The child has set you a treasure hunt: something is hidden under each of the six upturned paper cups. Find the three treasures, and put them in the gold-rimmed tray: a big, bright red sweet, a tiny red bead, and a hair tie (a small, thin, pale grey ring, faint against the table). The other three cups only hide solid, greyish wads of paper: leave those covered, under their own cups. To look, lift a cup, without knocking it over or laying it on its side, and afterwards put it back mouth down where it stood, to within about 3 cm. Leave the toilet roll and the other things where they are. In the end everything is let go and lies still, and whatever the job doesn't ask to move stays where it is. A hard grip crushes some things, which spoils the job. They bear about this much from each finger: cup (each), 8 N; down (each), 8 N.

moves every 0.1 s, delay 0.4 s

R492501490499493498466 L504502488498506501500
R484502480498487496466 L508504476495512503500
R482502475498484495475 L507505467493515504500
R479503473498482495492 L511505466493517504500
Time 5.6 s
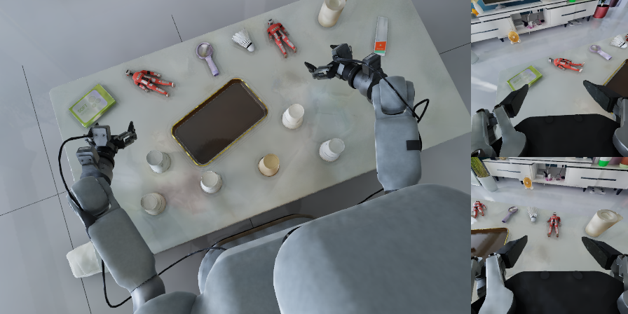C578 R569750386454557568582499557101e606709244 L413755332495560580600500506100e467707195

R488502484499489496500e519493503 L505504479496510503500
R488502484499490496500 L506505478495510503466
R481503475498485496500 L511505470494515503466
R487502483499489497500 L504503478496509503475
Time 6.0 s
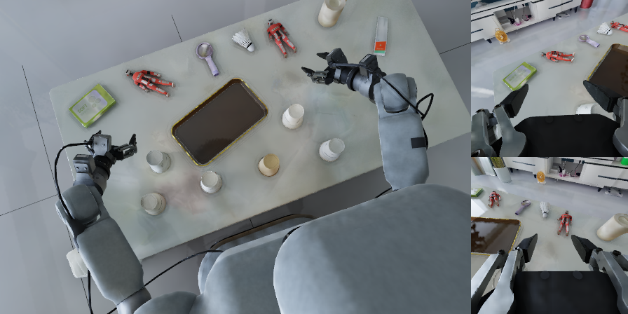C578 R561750377444562554567496574068e612707245 L416756321508566575599504486100e459703188

R488502484499489496500 L506504478495509503492
R482502477498485495500 L511505470494515503500
R487499486500490497500 L504504479496510503500
R486500485500489497500 L505505478495510503500
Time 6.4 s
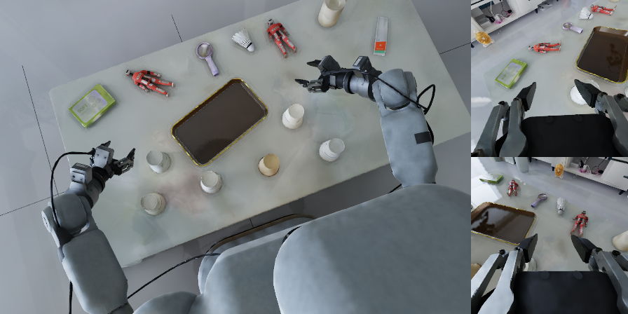C578 R556751370439566544555495583067e619704248 L419757312516571569596506471068e451698181

R482502477498484496500 L511506470493515503500
R487500486499490497500 L505504479495510502500
R488501486499490497500 L506504478496510502500
R482502477498484495500 L510505469494515503500
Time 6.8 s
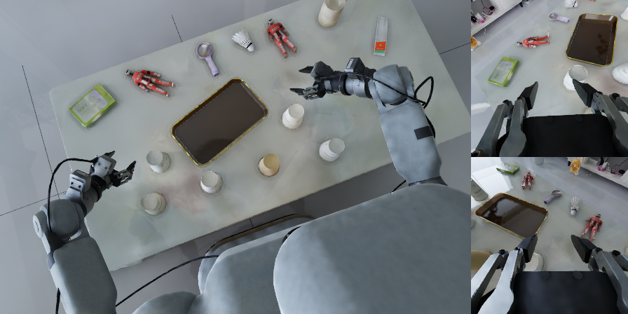C578 R550752362436570532539494592067e623702252 L423759302525576560589507455067e445693176

R488500486499489497500 L505504478495509503500
R487500486500490497500 L506504479496510503500
R483503477498485495500 L511505469494515503500
R486500485499489497500 L506504478495510502500
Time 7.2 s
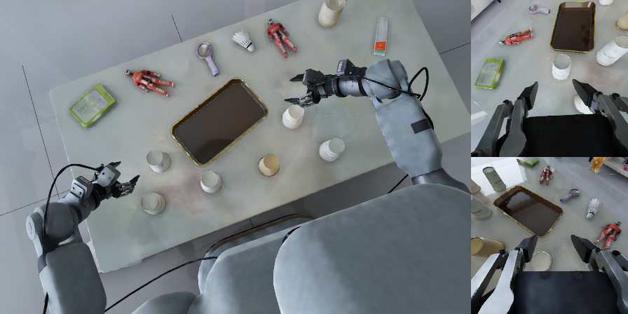C578 R543753353435575517520495598067e626699257 L425760291532581549579507438067e440687173

R489499489500491498500e507491517 L505503481496509502500e484482495
R489502484499489497500e509489520 L507504477495511503500e482478494
R487501484499489496500 L506504477495510503500
R492501491499493498500 L506503487497506501500
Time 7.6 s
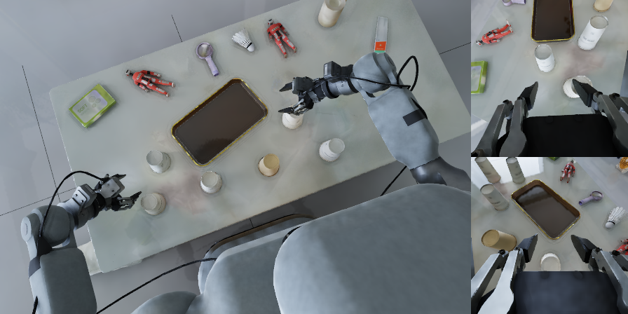C578 R537753347437577505504496600067e628697264 L428762282535585539569505427067e434681170

R494500493500495499500 L504502488498505501500
R494501492500495498500e507490515 L504502488498506501500e488484498
R493501492499494498500e508488517 L503502488497506501500e486483499
R496500494500495498500 L503502489498505501500
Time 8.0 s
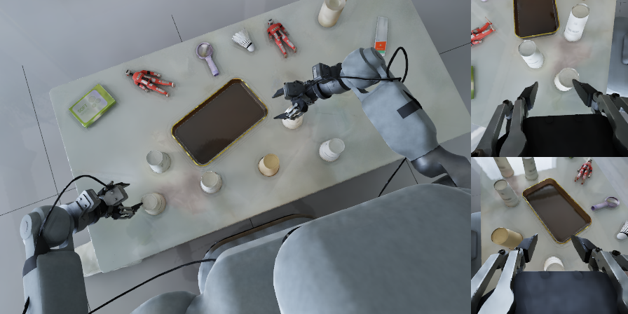C578 R533754341440580496490498600067e629694270 L430763275536588530559503419067e429675169

R495500495500496499500 L504501491499504501500
R496500494499496499500 L503501492498503501500
R495499495500496499500e505490513 L502501493498504501500e490488501
R495500495500496499500e506489514 L502501492498504501500e489486501
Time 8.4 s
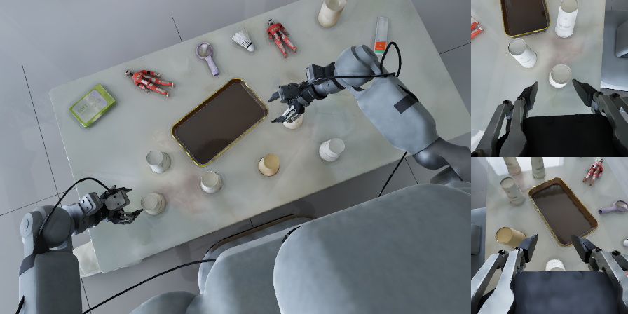C578 R531754338442581491484499599067e631692274 L431764271537589525553502415067e425671169

R499501497500497499500 L501501494
L502501497
hold
hold
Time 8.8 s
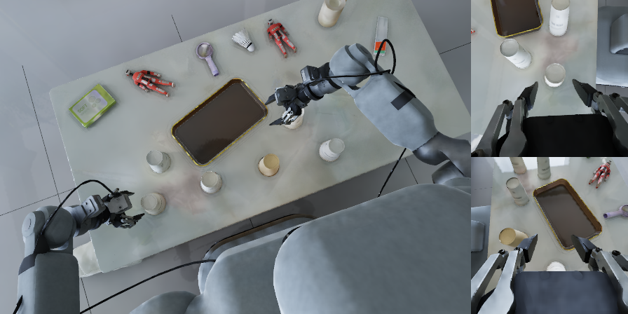C578 R529754336444582488478500598067e631690277 L431764268537591521548501412067e424668168

hold
hold
L504507503
L508513506
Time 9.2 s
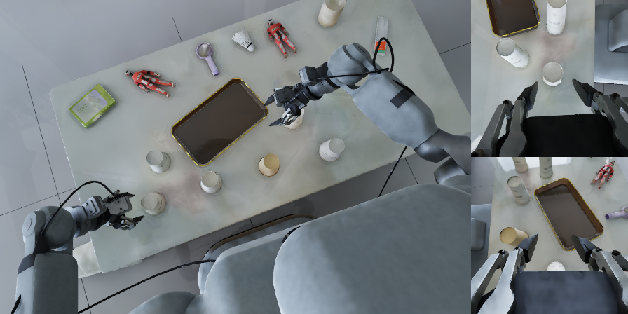C578 R529754336444582487477500597067e632689279 L432764267537591520548500412067e423667169

L511521508
L511527509
L508526506500500500495
L504522503500500500495
L500512502500500500495
L500504501500500500495
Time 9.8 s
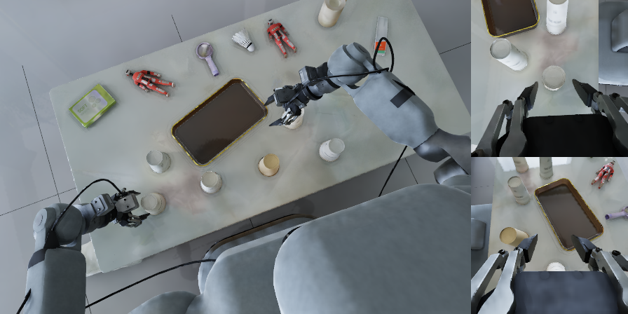C578 R529754336444582487477500597067e632689279 L436772270537591520547500412067e424671171

L499500501500500500495
L499500501500499500495
L499500501500499500495
L499500501500500500495
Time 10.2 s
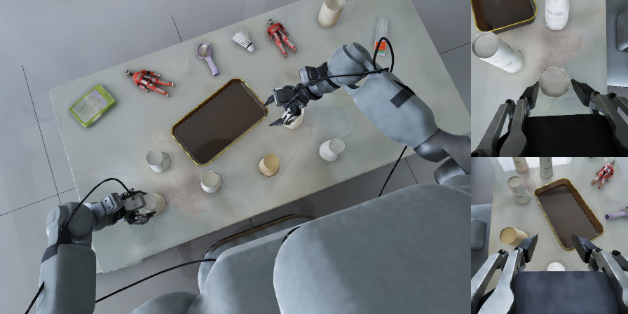C578 R529754336444582487477500597067e632689279 L438777270537591520547500412061e426675173

hold
hold
hold
L498487498500500500495
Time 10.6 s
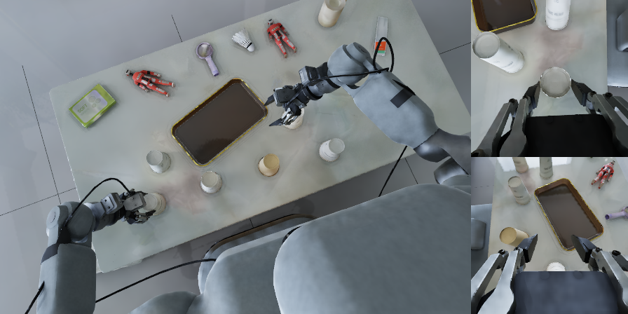C578 R529754336444582487477500597067e632689279 L437777270537591520547500412056e426675173

L496475497500500500508
L483465492
L472462486
L462464481
L461467479e485461488
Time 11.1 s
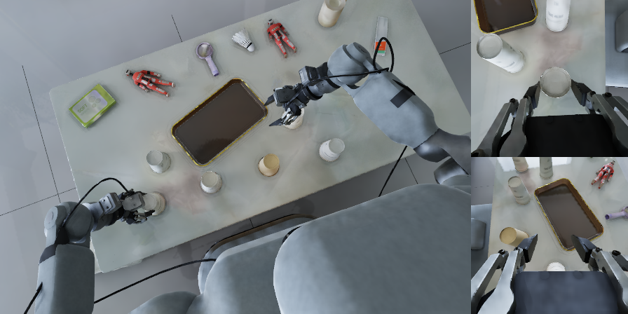C578 R529754336444582487477500597067e632689279 L436773270537591520548500412056e424672171

L460469477e487461489
L458470476
L475482485
L490495496
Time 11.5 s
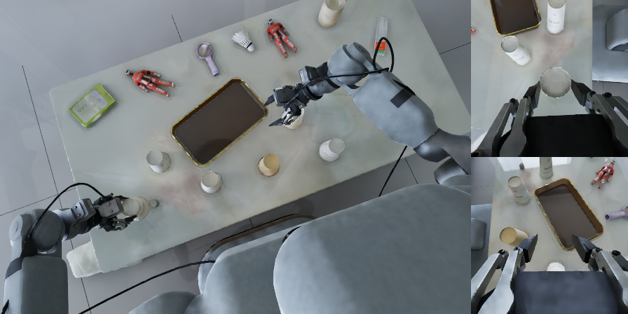C578 R529754336444582487477500597067e632689279 L424757264538590521547500412056e420661167

hold
hold
hold
hold
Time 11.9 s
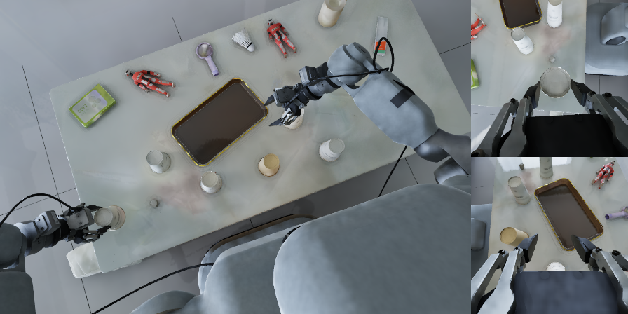C578 R529754336444582487477500597067e632689279 L413750258537591521548501412056e418652164

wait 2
L508506504
L517512509
L524517513
L527519515e495504510
L525516513e496505509
L524516512
L525518515
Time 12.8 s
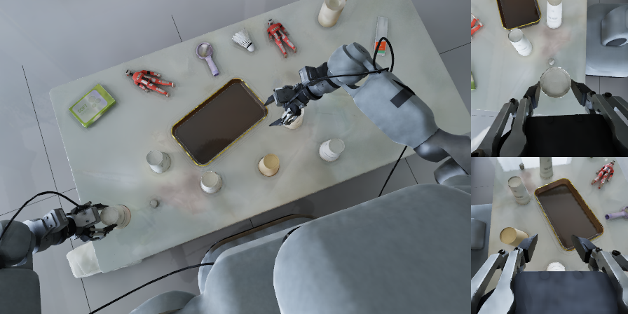C578 R529754336444582487477500597067e632689279 L419754261537591520548500412056e417653166

L526518514
L522522513
L519527513
L515524509
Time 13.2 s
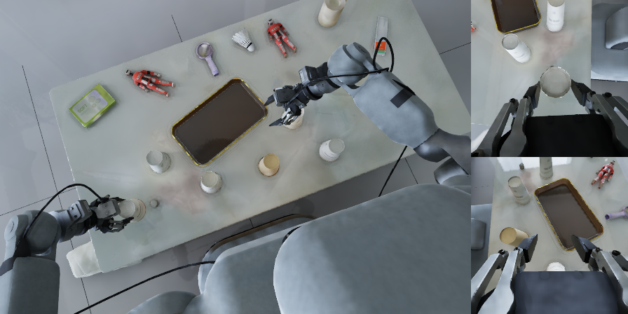C578 R529754336444582487477500597067e632689279 L428762266537591520548500412056e417658169

L508522506
L501523504
L501515502500499500514
L500505501500499500511
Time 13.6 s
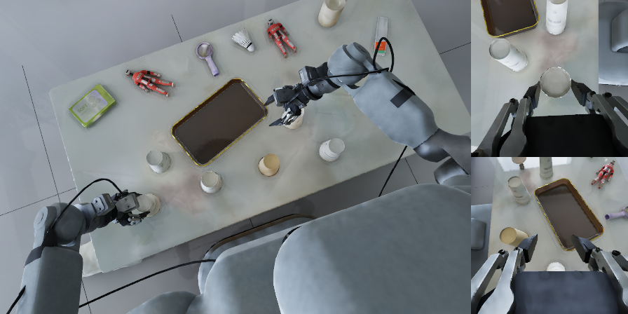C578 R529754336444582487477500597067e632689279 L437771269538590520547500412056e420666172

L499500502500500501507
L499499502
L499499502
hold
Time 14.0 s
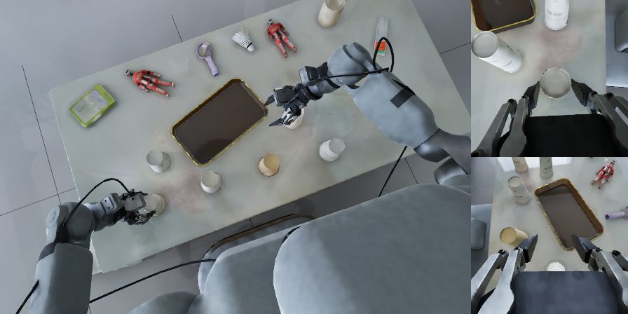C578 R529754336444582487477500597067e632689279 L438777270538590520547499412065e422670174

hold
L499490501
L500479501
L499468508
L499463515
L498476527
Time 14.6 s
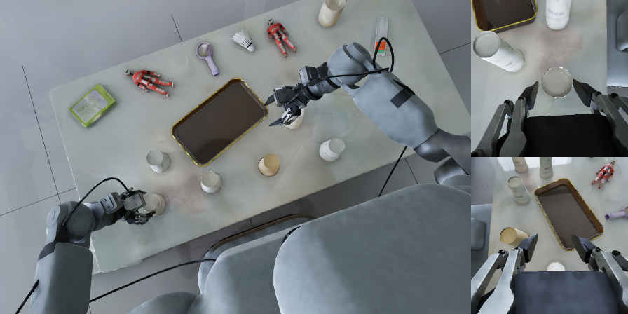C578 R529754336444582487477500597067e632689279 L437776270537591520548500412066e421669174

L497491536
L498500532
L498501532
L497502532
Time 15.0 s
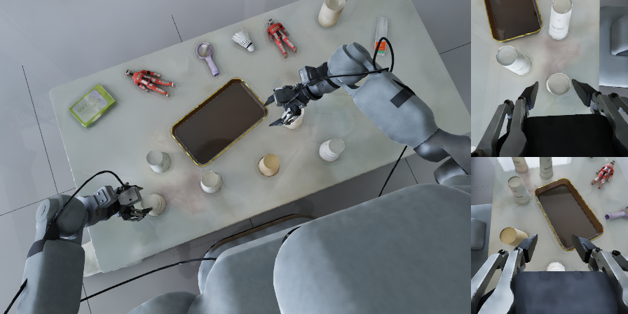C578 R529754336444582487477500597067e632689279 L437764276537591520547500412066e418668176

L498501531
L498501518
L499501514e495499514
L499502514e494498514
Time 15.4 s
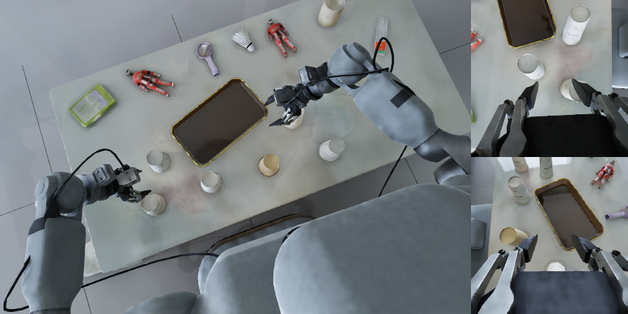C578 R529754336444582487477500597067e632689279 L436764289537591520547500412066e418674186

L498501514
L498501512
L500502509
L499501508
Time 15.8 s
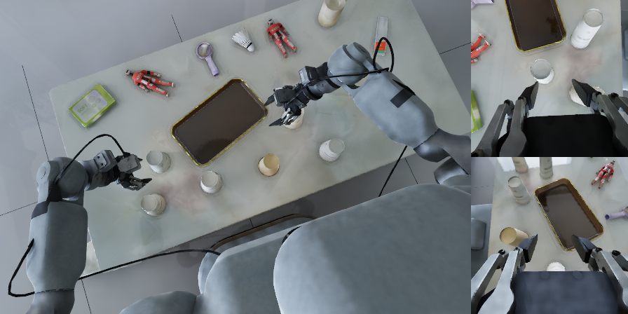C578 R529754336444582487477500597067e632689279 L436765296537591520547500412066e418677193

L499501507e495496507
L499501507e494494507
L499501506
L499500504
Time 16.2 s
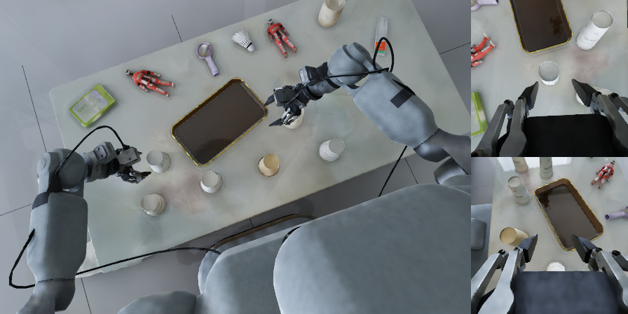C578 R529754336444582487477500597067e632689279 L435765301537591520547500412066e417677198

hold
hold
hold
hold
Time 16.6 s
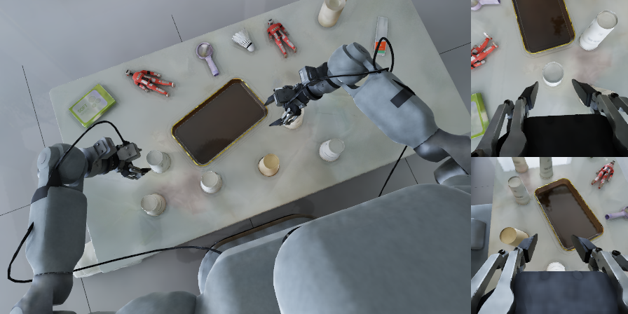C578 R529754336444582487477500597067e632689279 L435765303537591520547500412066e416677200

L508511504
L515522508
L515529506500500499495
L509531504500500499495
L502519501500500500495
L501506500500500500495
